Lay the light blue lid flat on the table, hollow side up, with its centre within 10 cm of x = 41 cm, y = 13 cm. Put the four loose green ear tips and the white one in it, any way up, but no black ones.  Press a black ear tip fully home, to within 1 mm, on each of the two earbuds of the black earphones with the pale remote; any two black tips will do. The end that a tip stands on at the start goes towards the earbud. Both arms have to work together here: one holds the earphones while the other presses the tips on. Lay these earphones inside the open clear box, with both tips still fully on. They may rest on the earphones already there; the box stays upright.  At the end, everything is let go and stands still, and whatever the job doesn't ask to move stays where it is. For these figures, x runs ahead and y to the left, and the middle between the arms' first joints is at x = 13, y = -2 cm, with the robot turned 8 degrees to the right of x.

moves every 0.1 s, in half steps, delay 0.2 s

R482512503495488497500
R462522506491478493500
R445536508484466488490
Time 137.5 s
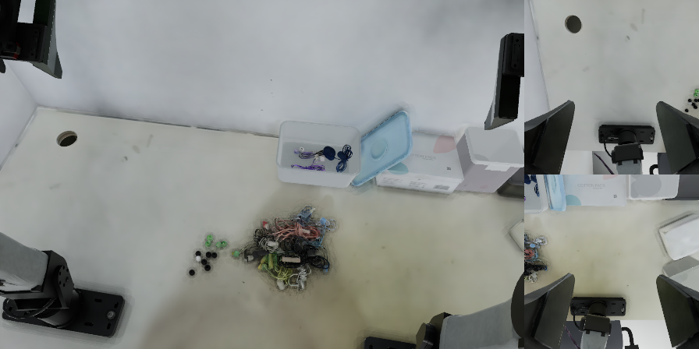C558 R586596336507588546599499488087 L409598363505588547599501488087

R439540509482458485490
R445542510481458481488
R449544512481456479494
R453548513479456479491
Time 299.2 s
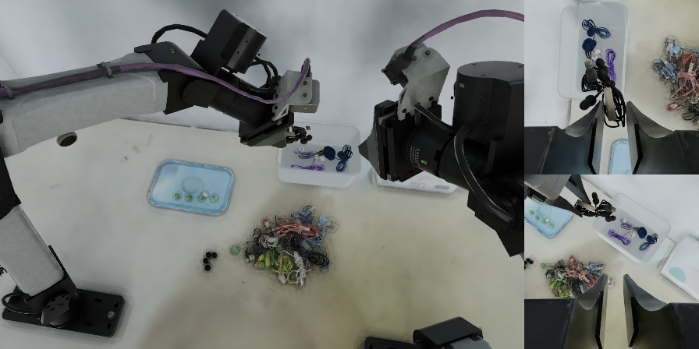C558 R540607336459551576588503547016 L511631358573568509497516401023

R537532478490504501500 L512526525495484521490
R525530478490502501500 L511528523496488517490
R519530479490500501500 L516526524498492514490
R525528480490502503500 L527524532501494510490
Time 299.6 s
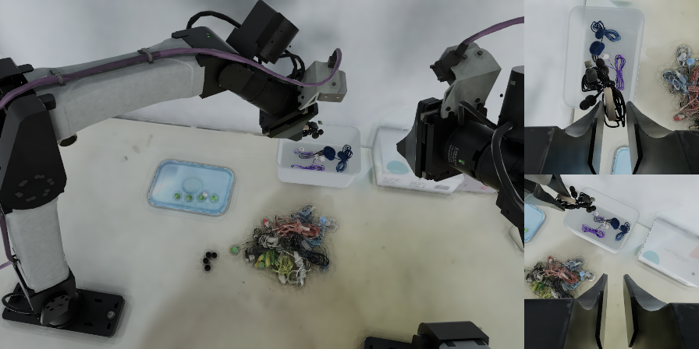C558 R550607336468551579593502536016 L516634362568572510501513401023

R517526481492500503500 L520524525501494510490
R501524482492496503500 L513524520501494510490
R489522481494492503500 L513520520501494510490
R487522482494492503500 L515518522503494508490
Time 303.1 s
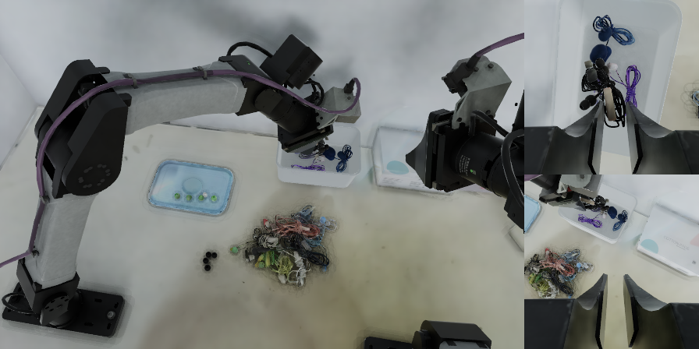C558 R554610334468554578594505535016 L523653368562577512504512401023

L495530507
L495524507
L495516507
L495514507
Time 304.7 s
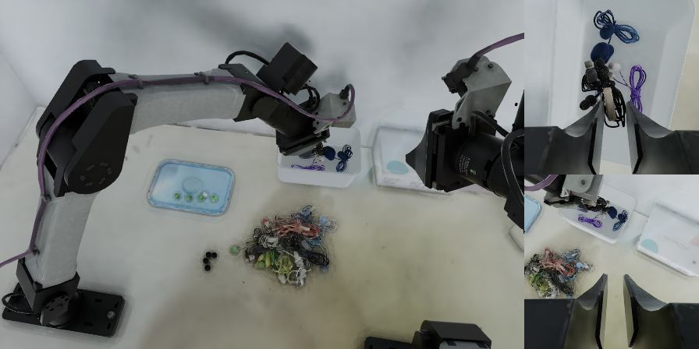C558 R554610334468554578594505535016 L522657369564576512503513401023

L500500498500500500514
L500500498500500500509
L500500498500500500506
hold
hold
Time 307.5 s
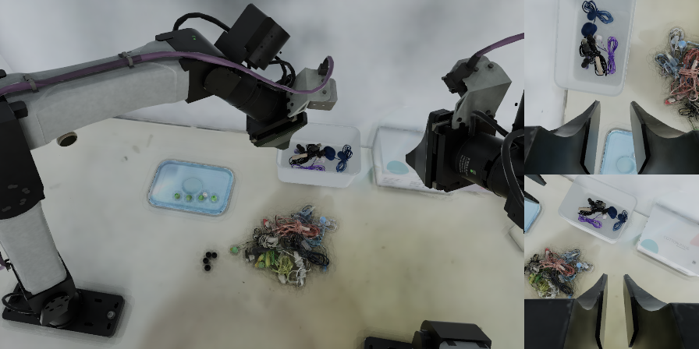C558 R554610334468554578594505535016 L509632357564576512502513401032

L478472475
L481474481
L484476484
L484478484
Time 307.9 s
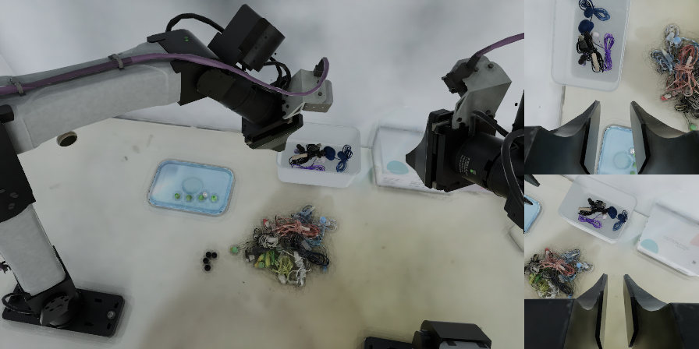C558 R554610334468554578594505535016 L508631356564576512502513401032

L484478484
L484478484
L486478488
L489486494
L494496499
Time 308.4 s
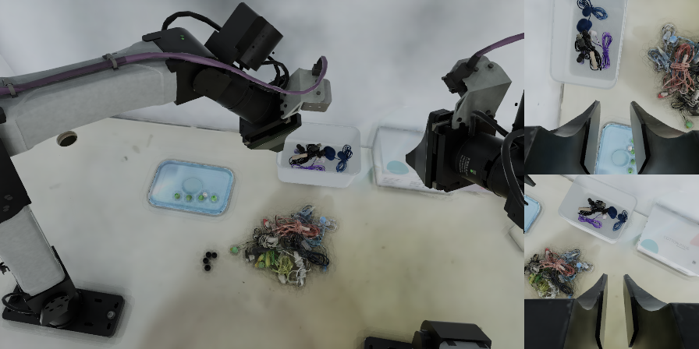C558 R554610334468554578594505535016 L507629354565575511503513401032

L496504503
L499504504
L501502504
L501502504
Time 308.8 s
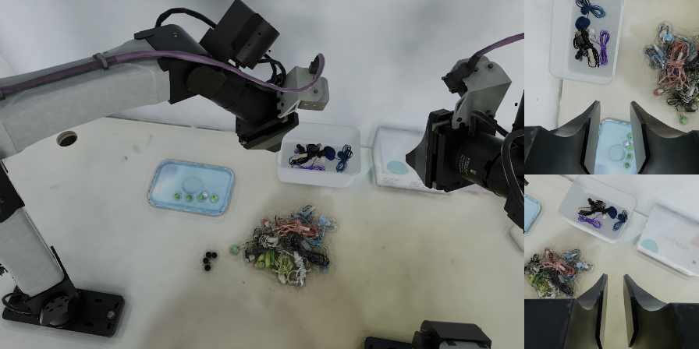C558 R554610334468554578594505535016 L506628353564576512503512401032

hold
hold
hold
hold
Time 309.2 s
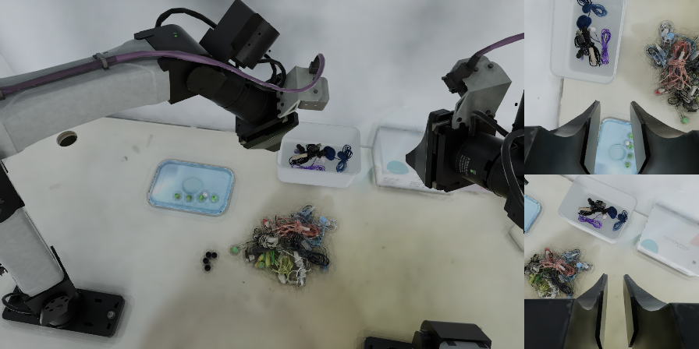C558 R554610334468554578594505535016 L505628353564576512504513401032

hold
hold
hold
hold
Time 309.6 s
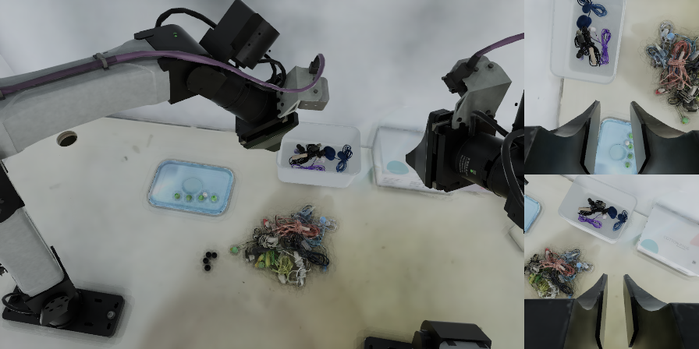C558 R554610334468554578594505535016 L505628353564576512504513401032

hold
hold
hold
hold
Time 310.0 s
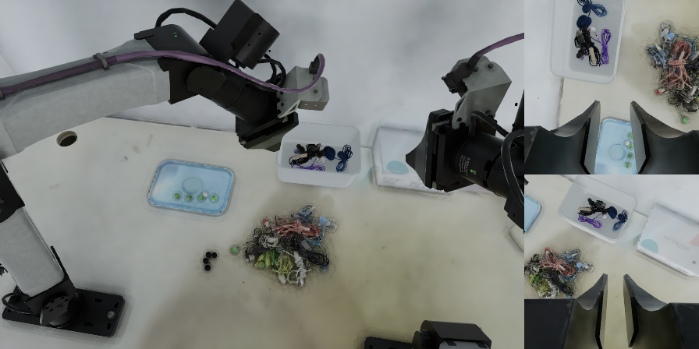C558 R554610334468554578594505535016 L505628353564576512504513401032

hold
hold
hold
hold
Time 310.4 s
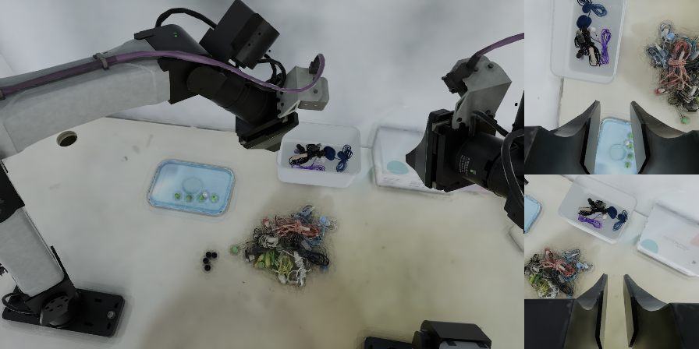C558 R554610334468554578594505535016 L505628353564576512504513401032

done
